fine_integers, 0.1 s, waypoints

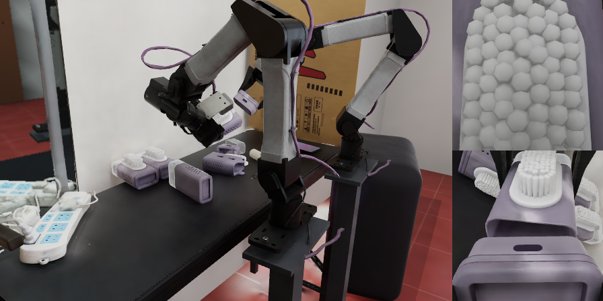R 248 -50 231, 37 70 -61, 87 -3 49, 69. L 306 66 161, 12 -88 -46, -83 16 -53, 72. Camera -272 868 447, 52 -79 -34, -83 -55 0
24830,-4953,23089,-17045,-20446,-12800,6898,30615,6595,16081,12164,-20577,13358,7174

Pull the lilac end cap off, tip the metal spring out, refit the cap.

24916,-4945,22666,-17207,-20387,-12781,5166,30484,6207,17151,11457,-20426,14010,5244
